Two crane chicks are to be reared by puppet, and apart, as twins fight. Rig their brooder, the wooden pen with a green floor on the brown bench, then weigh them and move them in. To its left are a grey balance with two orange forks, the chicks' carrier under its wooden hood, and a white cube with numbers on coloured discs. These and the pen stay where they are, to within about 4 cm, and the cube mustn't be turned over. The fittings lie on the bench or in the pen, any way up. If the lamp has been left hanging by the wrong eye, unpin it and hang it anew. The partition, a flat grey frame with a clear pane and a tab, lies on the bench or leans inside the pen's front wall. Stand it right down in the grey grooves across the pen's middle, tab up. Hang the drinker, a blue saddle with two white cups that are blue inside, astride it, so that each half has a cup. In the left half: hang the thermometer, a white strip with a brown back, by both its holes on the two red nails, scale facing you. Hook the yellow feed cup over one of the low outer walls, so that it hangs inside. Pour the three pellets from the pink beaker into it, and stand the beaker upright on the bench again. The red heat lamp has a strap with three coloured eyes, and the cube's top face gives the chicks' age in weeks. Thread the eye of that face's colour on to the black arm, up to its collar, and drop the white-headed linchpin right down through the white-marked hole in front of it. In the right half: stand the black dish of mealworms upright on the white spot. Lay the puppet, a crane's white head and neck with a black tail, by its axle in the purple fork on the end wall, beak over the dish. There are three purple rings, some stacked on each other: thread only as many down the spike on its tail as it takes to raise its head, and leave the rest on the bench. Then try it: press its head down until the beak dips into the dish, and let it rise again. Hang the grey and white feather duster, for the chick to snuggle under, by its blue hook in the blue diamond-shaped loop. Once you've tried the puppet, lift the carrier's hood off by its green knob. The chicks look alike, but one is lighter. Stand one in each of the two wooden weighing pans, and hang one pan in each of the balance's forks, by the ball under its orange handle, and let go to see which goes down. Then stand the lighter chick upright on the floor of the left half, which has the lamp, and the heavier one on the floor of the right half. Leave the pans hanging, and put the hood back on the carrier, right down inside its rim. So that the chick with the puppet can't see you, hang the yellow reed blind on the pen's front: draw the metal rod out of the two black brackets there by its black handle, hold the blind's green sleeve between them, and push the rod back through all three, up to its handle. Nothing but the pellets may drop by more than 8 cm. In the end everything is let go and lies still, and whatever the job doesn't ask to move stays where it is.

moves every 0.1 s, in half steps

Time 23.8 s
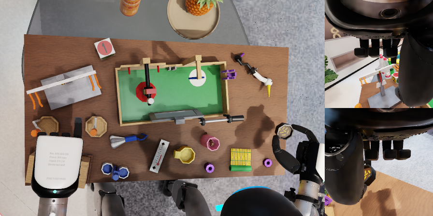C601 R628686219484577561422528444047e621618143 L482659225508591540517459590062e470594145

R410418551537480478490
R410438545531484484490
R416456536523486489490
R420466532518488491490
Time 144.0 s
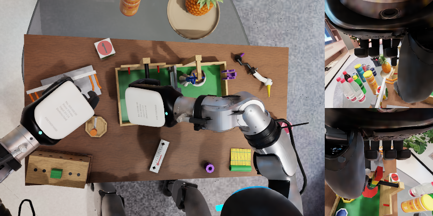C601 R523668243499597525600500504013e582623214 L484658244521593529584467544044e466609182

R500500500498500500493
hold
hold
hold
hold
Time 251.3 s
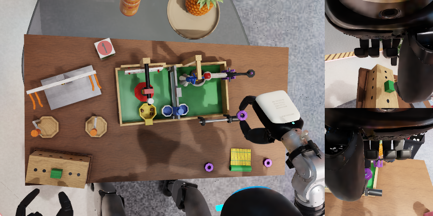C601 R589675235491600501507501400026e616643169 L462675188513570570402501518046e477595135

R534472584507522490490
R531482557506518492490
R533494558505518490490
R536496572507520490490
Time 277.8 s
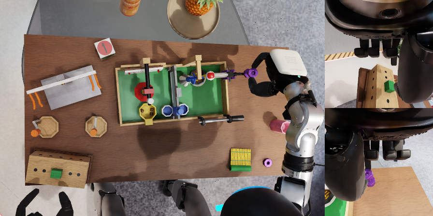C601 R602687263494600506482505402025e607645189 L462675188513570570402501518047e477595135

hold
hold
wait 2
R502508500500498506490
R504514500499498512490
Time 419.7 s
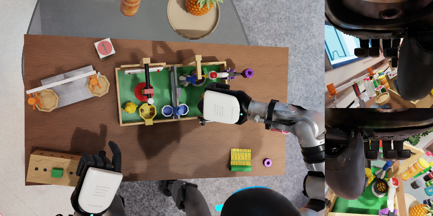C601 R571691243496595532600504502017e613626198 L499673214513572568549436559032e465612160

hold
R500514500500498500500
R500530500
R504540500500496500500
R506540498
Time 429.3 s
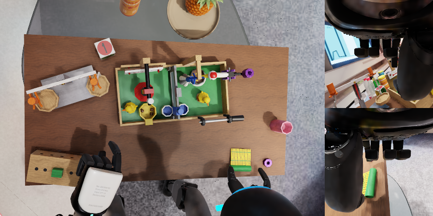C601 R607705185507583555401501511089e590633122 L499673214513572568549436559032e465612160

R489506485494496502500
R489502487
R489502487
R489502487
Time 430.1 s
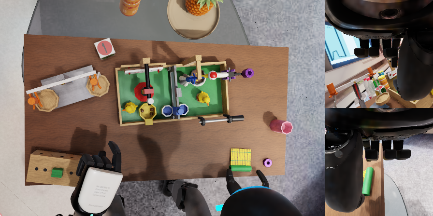C601 R606705184505585553400500509089e590632122 L499673214513572568549436559032e465612160

hold
hold
hold
R500508506
R501516510
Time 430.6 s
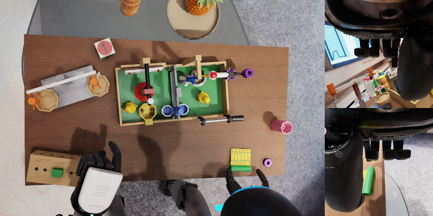C601 R605706185505584554400500509089e590632122 L499673214513572568549436559032e465612160

R500520508
R504516498
R506516498
R504518502
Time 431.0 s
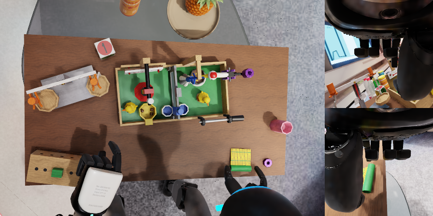C601 R605708186505584554400500508089e590635123 L499673214513572568549436559032e465612160

R504520504
R504520502
R504516498
R504510496
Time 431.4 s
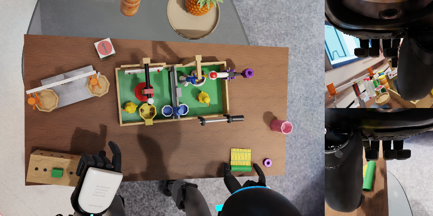C601 R605710188505584554400501508089e590637125 L499673214513572568549436559032e465612160

R504506494
R504506496498504500460
R504506496498504500460
R504506496498504500460
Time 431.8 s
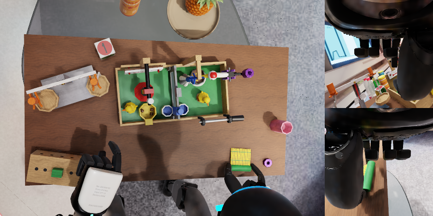C601 R605710188505584554400500509070e589637125 L499673214513572568549436559032e465612160

R504504494498502500460
R502504494498502500460
R502504496498502500460
R500504496
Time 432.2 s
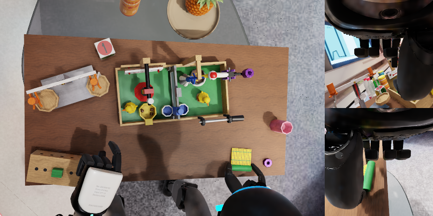C601 R606710188506584554400500509070e589637125 L499673214513572568549436559032e465612160

R500504496
R500502496
R500502496
hold
R500478498 L510502499489494489500
R500454498 L520506499479488477500
R491428510506486498490 L528508499472482467500
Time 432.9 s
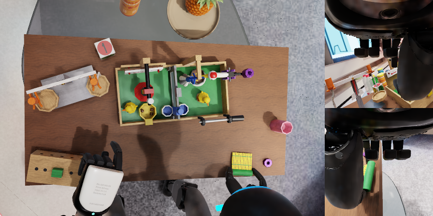C601 R606707184505587550400501509070e590634123 L501673214517576563541437566032e465611161

R484410535516472493490 L530508500470480465500
R474412545520462491490 L530506500470480465500
R468416550524458491490 L530506500470482467500
R466424548526456491490 L532506500472482465500
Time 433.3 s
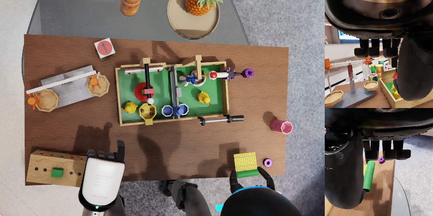C601 R603695187499584555401507487070e597624122 L505674214525582551520443580032e464610162

R466428546526456491490 L532504500472482465500
R464434544528456491490 L532502500472480465500
R464438540528456491490 L534502502472480465500e500500492
R466444538528456491490 L534502502472480465500
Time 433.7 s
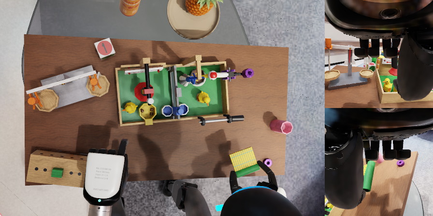C601 R599687192489578562409516463070e604618124 L510676213536584540500457590032e464610162

R470450534527456489490 L534500504472482463500
R470454534527456489490 L536500504474482463500
R467458530527458489490 L536500504474482463500
R467460528527458489490 L536500504472482463491
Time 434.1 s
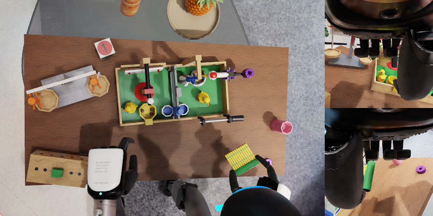C601 R595681196479572566422529444070e610616128 L515678213548582531482475595030e465611160

R467464526525458489490 L536500504474482463491
R465468526525456489490 L538500506474480463500
R465470526527456489490 L536502506474480463500
R463474524527456489490 L536502504472482463500
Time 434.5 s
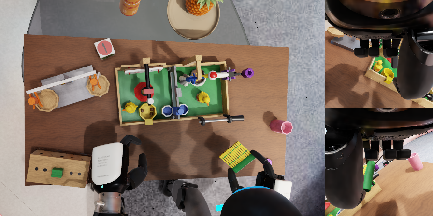C601 R591678200468566568442543431070e614617132 L520679213562575524467497594024e465614159

R463478520525458489490e513518519 L534504502472482465500
R463480518525458489490e511520517 L534506504474482465500
R461484518525456489490 L534510504474480465500
R461488518523456489490 L532514504472480465500
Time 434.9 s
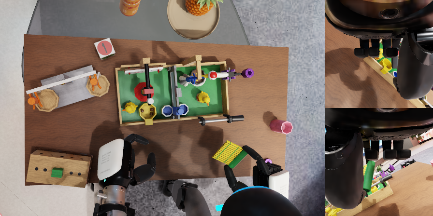C601 R585677203457560567464557426070e617620136 L526681213573565520458520588024e467620158

R461488516523456489490 L532512504472482465500
R463490514523458489490 L536518504479486473500
R461492514525458487490 L542524508485490479500
R461496514523458487490 L532518502491494488500
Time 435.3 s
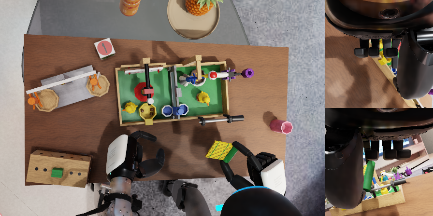C601 R580677207446556563489569429070e619625143 L532685214581555520455536581024e469627158

R459500512523458489490 L516510495494498494500
R458502510521458489490e504534532 L508498498
R458506508521458487490e500534530 L506494502
R456506508521458487490 L506494504
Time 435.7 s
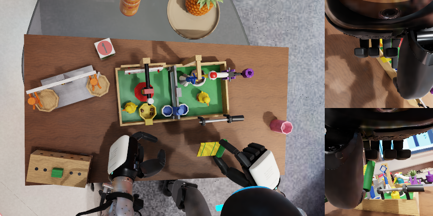C601 R573678209437554556512578439070e620631149 L532687213581556519454538580024e470628159

R458510510521458485490 L506492504e497496510
R456512508519458485490 L506492504e495496512
R456512508519458485490 L506494502
R454512508521460487490
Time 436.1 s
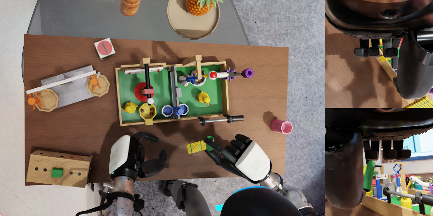C601 R566682212430554547534583455070e620636157 L533686214582554519455539580024e470628160

R454514508521460485490
R452516508521460485490
R450516510521460485490
R452518508519462485490
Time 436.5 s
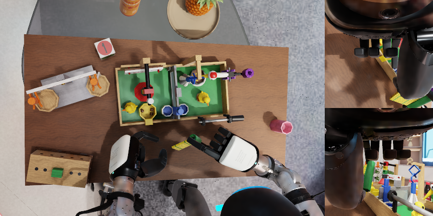C601 R557685214426556537551583477070e617642166 L533686214582554520455539580024e470628160

R458516508517468487490
R466512506514474491490
R472506507512480493490
R476500509510484496490
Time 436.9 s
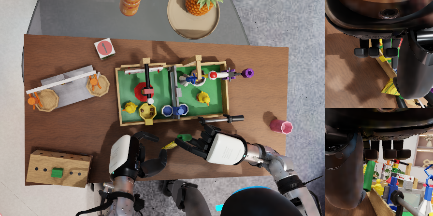C601 R551690215425559530559580491070e614645173 L533686214582554519455539580024e470628160

R481494511510486498490 Le495494510
R483492513508488498490 Le495494510
R483490513508490498490
R483490513508490500490 L498504500
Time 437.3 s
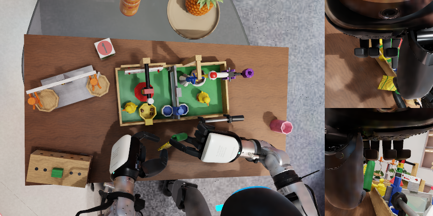C601 R548691215425560527562578498070e613646176 L533685214582554519455539581024e469627161

R483490515510490499490e498492530 L496504500
R489488513508494502490e501488526
R493484510
R495480514502500506490
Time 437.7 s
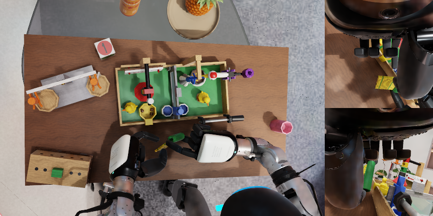C601 R546693214425561525564577503070e612645178 L533686214582554520455539581024e469627161

R497476518
R497476518502502506490
R497476516502502506490
R497478514
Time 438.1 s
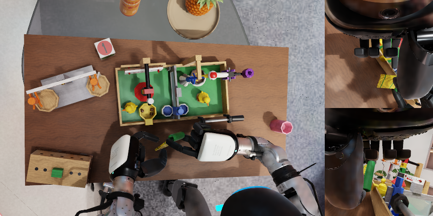C601 R546692215424560526563578502070e612645179 L533686214582554519455539581024e469627161

R497484512
R498490508
R500496504
hold
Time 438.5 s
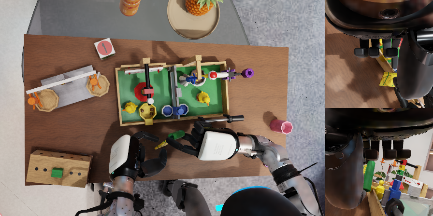C601 R546690217424559526562578503070e612645179 L533686214582554519455539580024e469627161

hold
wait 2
L510506503
L516510505502500502500
L518516503
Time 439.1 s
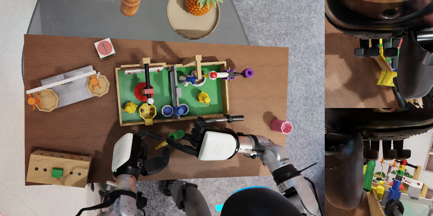C601 R546690217424559526562579503070e612645179 L535686215582553520455538581024e470629162

L508514498
L506512500502500504500
L508510502
L512512503
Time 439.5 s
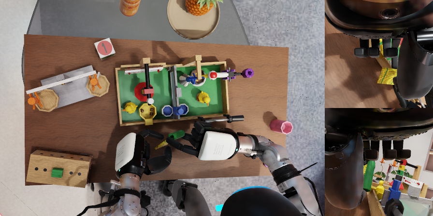C601 R546690217424559526562578503070e612645179 L537688215582554521455538581024e472632163

L512512501502500504500
L512512501
L508508500
L502504500
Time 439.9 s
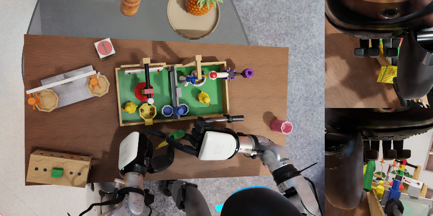C601 R546690217424559526562578503070e612645179 L539690215581555521454537581024e473634163

L500502500502500502479
L502500500502500500479
hold
hold
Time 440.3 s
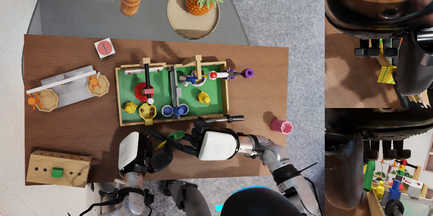C601 R546690217424559526562579503070e612645179 L539690216581555522454536581004e474635163

hold
hold
hold
hold
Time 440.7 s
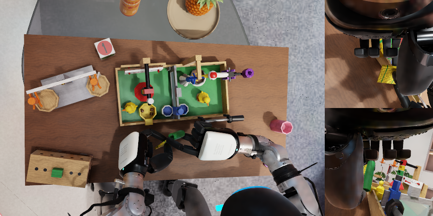C601 R546690217424559526562579503070e612645179 L539690216580555522454536581004e474635163

hold
R500500500500500500532
R500500500500500500532
R500500500500500500519
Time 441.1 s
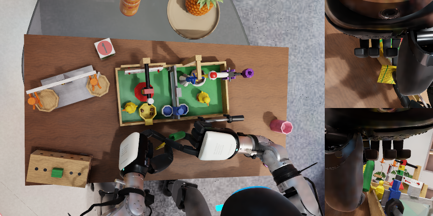C601 R546690217424559526562579503086e612645179 L539690215581555521454536581004e474635163

R500500500500500500506
hold
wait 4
R515488489
R531476478
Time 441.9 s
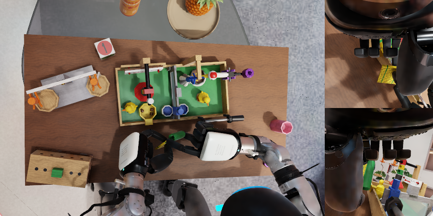C601 R549690216425561526563577503087e614643178 L539690215581555521454536581004e474635163

R537464470
R533456470502498506500
R535450488500514506500
R536448504496530506500
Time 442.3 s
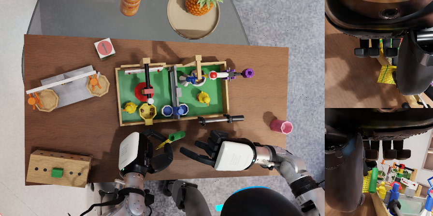C601 R557685210427562528564577498087e620635173 L539690215581555521454536581004e474635163

R535450518496542508500
R535454526496544508500
R540464530498546506500 L516496495488496491500
R542474530498546506500 L530494493475494479500
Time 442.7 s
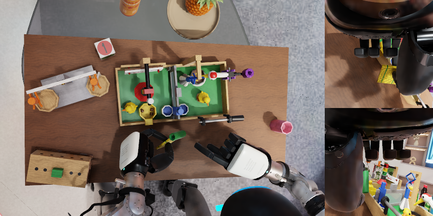C601 R565680212435562544559577478087e624625167 L540689216582553521454540579004e474635163

R542484530498546504496 L539490486465494474500
R543494528498544504500 L539490482463494474500
R541500522498540502481 L539490480461492474500
R537506516496536502481 L539488482461492472500
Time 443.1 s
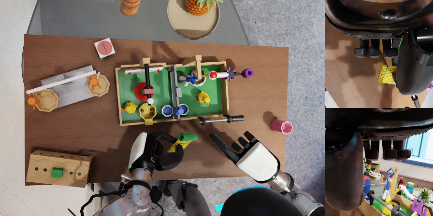C601 R573679216448563558550578462075e625622163 L547687214589542516459562566004e477639165

R535510510494532502473 L537490484461492474500
R532514506494530502481 L535492484461492474500
R536520504492532502480 L537492482461492472500
R538524502490536501486 L537494482459490472500
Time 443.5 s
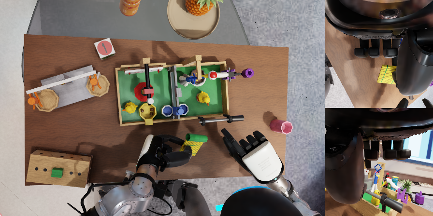C601 R579681219460564566540577450037e625623159 L553685213594531514466581548004e480642168

R542526502490538501500 L539496484461490472500
R542528502490540502500 L541496486461490472500
R544528504490540502500 L541502488461488472500
R542530500488540503500 L545504488460488470500
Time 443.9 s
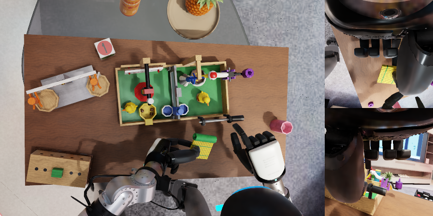C601 R588685222477566572524575438035e623627153 L560686212597519516477593527004e483645169

R538526498488538503500 L546510490462488470500
R532520496488534501500 L542512490469488472500
R524516495490526501500 L535512488475490477500
R512516499494516500500 L530510491481494483500
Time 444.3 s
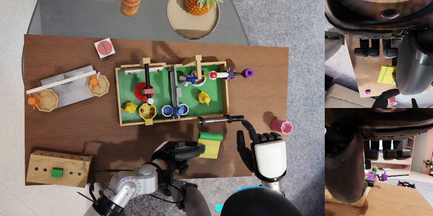C601 R595687223492569572509572431035e621629149 L565689212597509522488599510004e488647169

R504518502496508500500 L526510493485496485500
R498518498 L524508493487496487500
R500522494494502500500 L522508493489496489500
R498522494494502500500 L522506493489498489500
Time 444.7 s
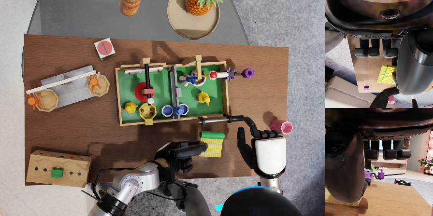C601 R596689226494569572505572431034e620632149 L567691212596505526493600504004e490649169

R496522494494502500500 L522506493489498489500
R496520494 L522504491491498488500
R496516490 L518500491494500492500
R495512488 L514496491496502494500
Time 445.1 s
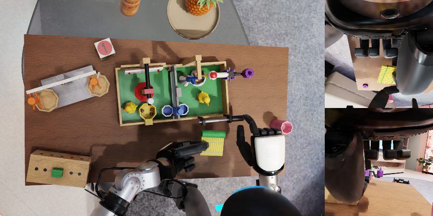C601 R597691227496570571504571430034e619633149 L569693213596503529496600500004e492649169

R493510486 L511494489498504494500
R491508488 L511492489498504494500
R491508488 L511492489498504494500
R491508488 L509494490
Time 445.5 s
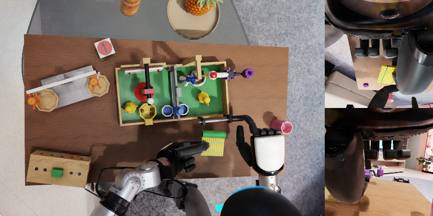C601 R597691226495571571504571430034e619634149 L569693212596503528497600500004e492649170

R494504490 L510494492
R494502492 L508494494
R496500496 L504496496
L502498498
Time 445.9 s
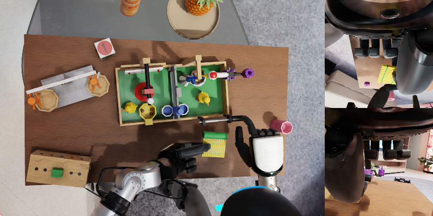C601 R596691226495571571505571430034e619634149 L570692212596501527499600500004e492649170

hold
hold
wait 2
R498506508
R499512514
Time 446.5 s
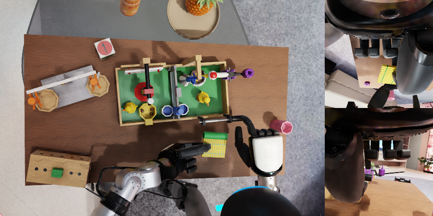C601 R595692226494571571505571430034e619634149 L570692211596501527499600499004e492649170

R501518514
R502516506
R500514504
R500514508
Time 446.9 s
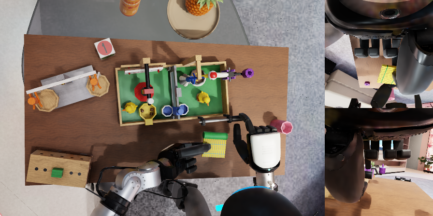C601 R595694228494571570505571429034e618636150 L570692211596501527499600499004e492649170

R501514512
R502516510
R502512506
R502508502
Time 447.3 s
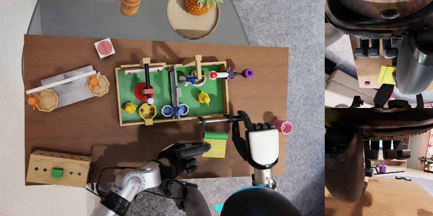C601 R595696229494571570505570429034e617638151 L570692211596501527499600499004e492649170

R502504502
R502502502500502500468
R502502502500502500468
R502504500498502500490
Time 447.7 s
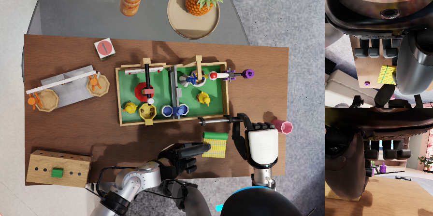C601 R595696230494571570505571429015e617638151 L570692211596501527499600499004e492649170

R502502500500500498491
R502502500500500498491
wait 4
R520500501
R538500504
R554500507
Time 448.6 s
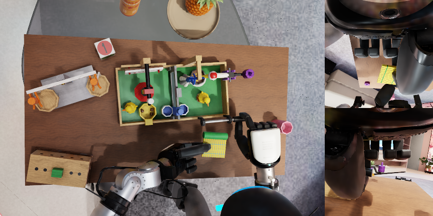C601 R598696230494571570507571429015e618637152 L570692211596501527499600499004e492649170

R559496509
R561494509
R561492511
R542492508
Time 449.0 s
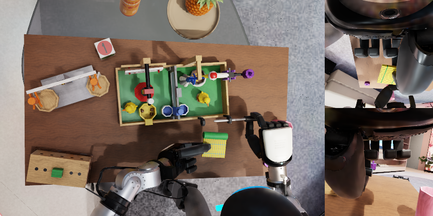C601 R607697230495572569507569428014e620635154 L570692211596501527499600499004e492649170

R538492508
R537488510504504502492
R541488512506504502492
R531486512506504502492
